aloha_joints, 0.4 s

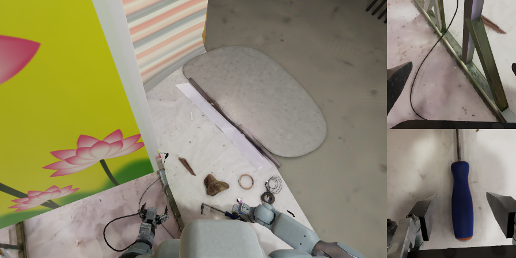R joints -56 36 -28 96 12 -32 -23, 267 -192 53, 13 31 -94, 92 -39 0, 56. L joints 116 -74 -30 -122 -10 14 -3, 290 219 224, 80 -10 -60, -14 -99 -2, 101. Camera 27 60 1549, 46 -1 -89, 1 -100 2
[2.025, -1.285, -0.517, -2.132, -0.172, 0.243, -0.052, 1.00, -0.976, 0.629, -0.486, 1.682, 0.217, -0.552, -0.399, 0.55]

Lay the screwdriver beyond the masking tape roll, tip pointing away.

[2.025, -1.285, -0.517, -2.132, -0.172, 0.243, -0.052, 1.00, -0.973, 0.655, -0.494, 1.640, 0.205, -0.532, -0.395, 0.55]
